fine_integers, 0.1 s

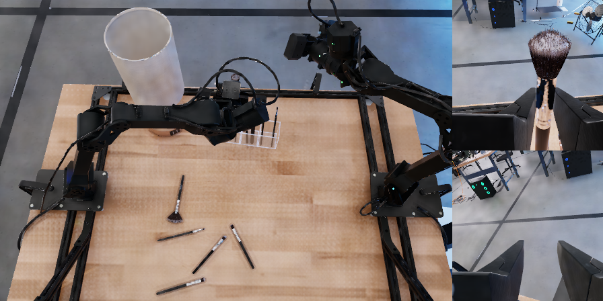R 359 -158 301, 83 46 -32, 33 -86 -38, 25. L 230 16 232, 91 -13 -39, -14 -99 1, 13. Camera -326 35 1025, 42 0 -91, 2 -100 1
35940,-15850,30065,-22044,-986,-14142,2482,23029,1566,23209,25463,-1693,16867,1285

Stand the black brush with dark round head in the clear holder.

35942,-15856,30070,-22053,-987,-14141,2522,23028,1489,21799,25472,-1612,16858,0
